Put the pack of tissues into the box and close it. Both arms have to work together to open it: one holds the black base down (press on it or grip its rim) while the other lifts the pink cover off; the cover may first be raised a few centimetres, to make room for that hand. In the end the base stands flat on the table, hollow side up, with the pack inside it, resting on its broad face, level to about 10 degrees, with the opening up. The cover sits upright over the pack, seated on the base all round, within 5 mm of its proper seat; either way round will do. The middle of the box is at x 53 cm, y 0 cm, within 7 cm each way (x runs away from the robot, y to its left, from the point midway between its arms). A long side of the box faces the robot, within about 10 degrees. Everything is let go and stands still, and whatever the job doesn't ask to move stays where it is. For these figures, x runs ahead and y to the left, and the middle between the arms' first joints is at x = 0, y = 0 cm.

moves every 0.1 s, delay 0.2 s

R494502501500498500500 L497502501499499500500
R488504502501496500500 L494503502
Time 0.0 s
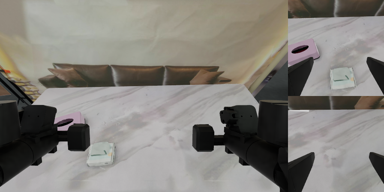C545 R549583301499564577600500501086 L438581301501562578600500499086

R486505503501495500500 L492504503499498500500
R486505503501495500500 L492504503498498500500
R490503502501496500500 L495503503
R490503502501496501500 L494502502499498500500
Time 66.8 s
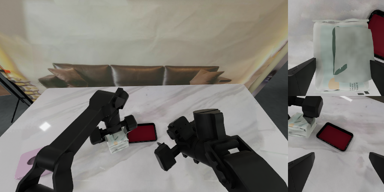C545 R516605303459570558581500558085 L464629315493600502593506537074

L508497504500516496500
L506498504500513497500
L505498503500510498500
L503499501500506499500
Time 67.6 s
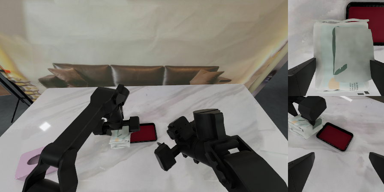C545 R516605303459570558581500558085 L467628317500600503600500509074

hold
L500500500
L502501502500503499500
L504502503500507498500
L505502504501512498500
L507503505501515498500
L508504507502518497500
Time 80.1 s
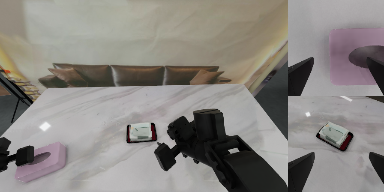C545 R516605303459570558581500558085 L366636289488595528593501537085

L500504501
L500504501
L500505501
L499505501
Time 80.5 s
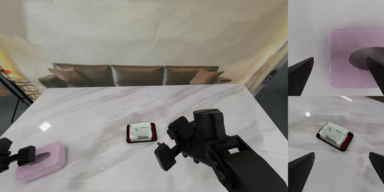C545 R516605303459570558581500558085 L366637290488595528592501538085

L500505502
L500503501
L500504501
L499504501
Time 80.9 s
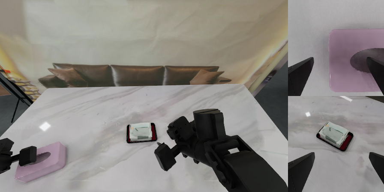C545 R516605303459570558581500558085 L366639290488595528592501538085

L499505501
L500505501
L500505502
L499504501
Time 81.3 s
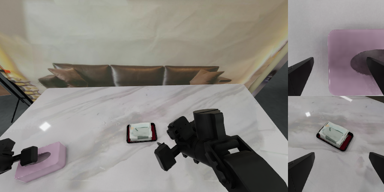C545 R516605303459570558581500558085 L365640291488595528592501538085

hold
hold
hold
hold
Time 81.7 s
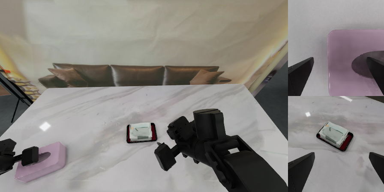C545 R516605303459570558581500558085 L365642291488595528592501538085

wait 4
L501500500500500500494
L500500500500500500494
L500500499500500500488
L501500500500500499488
L500500500500500499488
L500499500500500500488
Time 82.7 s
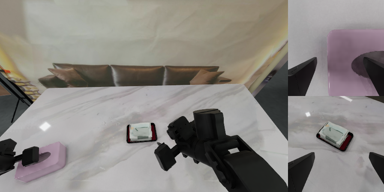C545 R516605303459570558581500558085 L365642291488595527592501538060

L500499500500500500488
L500500500500500500488
L500500500500500500488
L500500500500500500488
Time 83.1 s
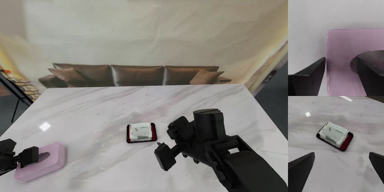C545 R516605303459570558581500558085 L365642291488595527592500538045

L500500500500500500488
L500500500500500500488
L500500500500500500488
L500500500500500500494
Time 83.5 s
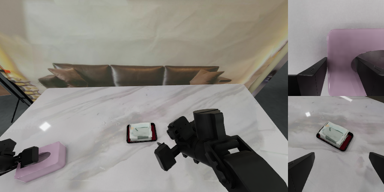C545 R516605303459570558581500558085 L365641291488595527592500538040

L500500500500500500494
L500500500500500500494
L500500501500500500504
L500489500
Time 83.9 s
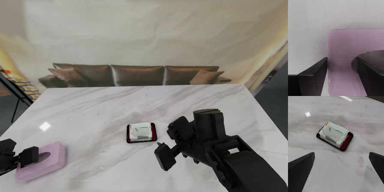C545 R516605303459570558581500558085 L365641291488595527592500538040

L500478500
L499470500
L500471500
L500482500
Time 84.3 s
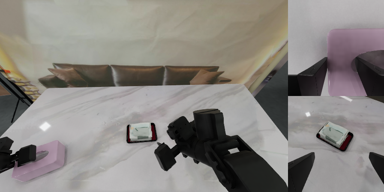C545 R516605303459570558581500558085 L365635291488596527592500538040

L500494501
hold
hold
hold
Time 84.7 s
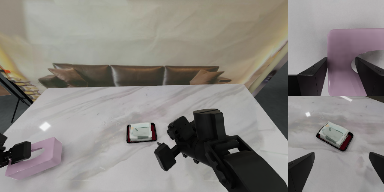C545 R516605303459570558581500558085 L365630291488596527592500538040

hold
L502499503
L509499512500501500500
L520497525500503500500
L532497537499504500500
L543495545499505500500
L554495550499505500500
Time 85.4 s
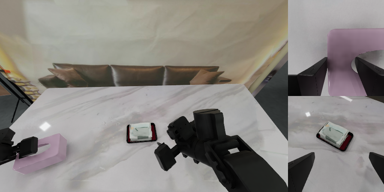C545 R516605303459570558581500558085 L373630300489596527594500535040

L566495552499506500500
L577495551500507500500
L586494546500507500500
L593494539500507500500
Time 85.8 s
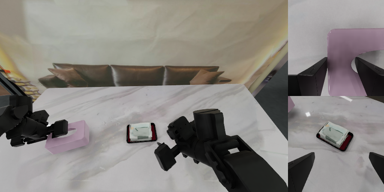C545 R516605303459570558581500558085 L398628320491596527596501527040

L597495531501507500500
L597496521501507500500
L595495513502506500500
L589495505502506500500
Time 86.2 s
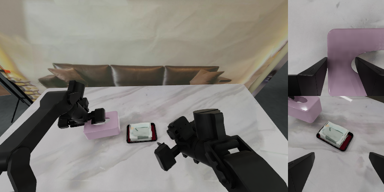C545 R516605303459570558581500558085 L437627333494596528599501517040

L578497499502505500500
L562497495501504500500
L546499494
L527499496501501500500
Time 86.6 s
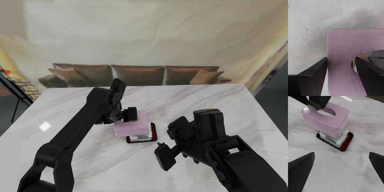C545 R516605303459570558581500558085 L469626334496595530600501509040

L510499499
hold
L499498501
hold
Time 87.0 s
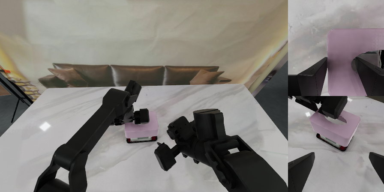C545 R516605303459570558581500558085 L476626332496595530600501508040

hold
hold
hold
L500505499499501500508
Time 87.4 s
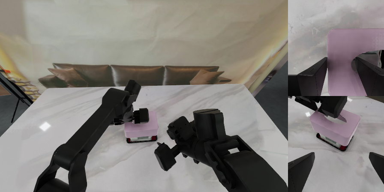C545 R516605303459570558581500558085 L476625333496595531600501508040

L500508499
L500510499499501499500
L500508500499500499508
L500505500
L500505500
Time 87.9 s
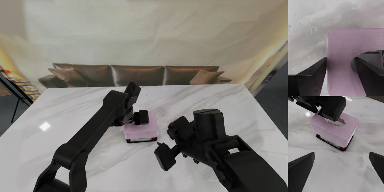C545 R516605303459570558581500558085 L476628332497595530600501507042

L501505500
L500506500
L500506500
L501505500
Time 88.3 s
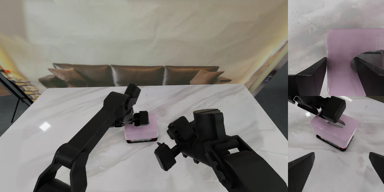C545 R516605303459570558581500558085 L476631332497596529600501507042

L500503501
L500502500
L500504500
L500504500
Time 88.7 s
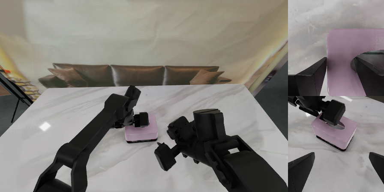C545 R516605303459570558581500558085 L476633332497596529600501507042

L500504500
L500504500
L500504500
L501504500
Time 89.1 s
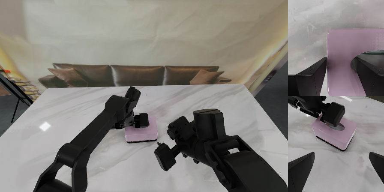C545 R516605303459570558581500558085 L476634332497596529600501507042

L500505500
L500503500
L500502499
hold
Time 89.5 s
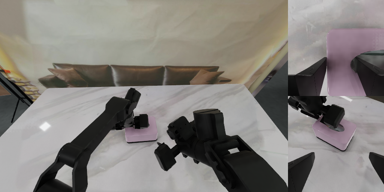C545 R516605303459570558581500558085 L476636332497596529600501507042

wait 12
L501501501
L501502501499500499500
L502502501
L501503501
L500503501
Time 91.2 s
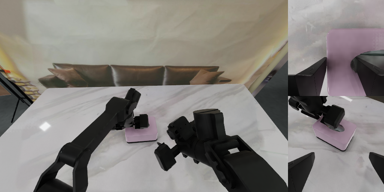C545 R516605303459570558581500558085 L476636332498596529600500507042

L500502501
L500502500
L500503500
L500503500
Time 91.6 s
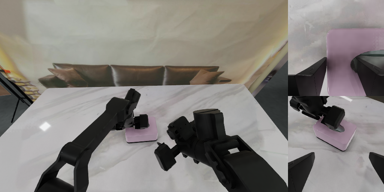C545 R516605303459570558581500558085 L476637333498596529600500507042

L500500500
hold
hold
hold
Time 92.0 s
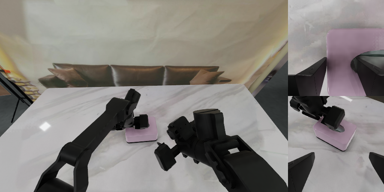C545 R516605303459570558581500558085 L476637333498596529600500507042

hold
L500500500500500500518
L500500500500500500518
L500501500500500500510
hold
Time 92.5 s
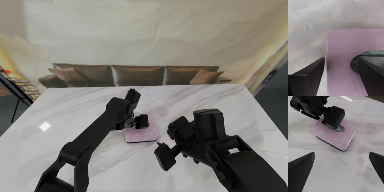C545 R516605303459570558581500558085 L476637333498596529600500507063

hold
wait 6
L500491497
L500482495
L499470488
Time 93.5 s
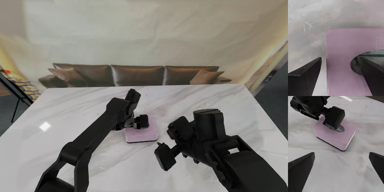C545 R516605303459570558581500558085 L476637332498596528600500507060

L497464482
L496469482
L496476485
L497489492
